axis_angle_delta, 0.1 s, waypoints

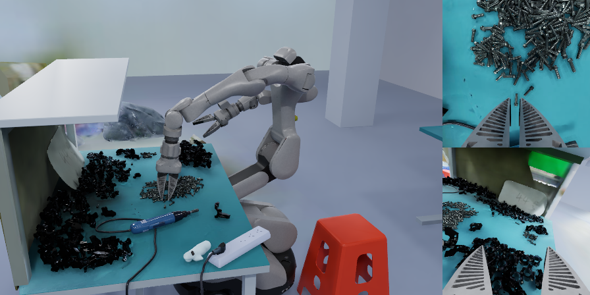R 352 -256 154, 91 1 -41, 14 -95 28, 119. L 667 249 47, 15 1 -99, -96 23 -14, 17. Camera 987 1732 810, -34 -88 -34, -93 36 0

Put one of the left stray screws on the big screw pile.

left position: 0.0 0.5 -0.2; rotation: 0.40 0.13 -0.91 1.0; gripper: 1.9
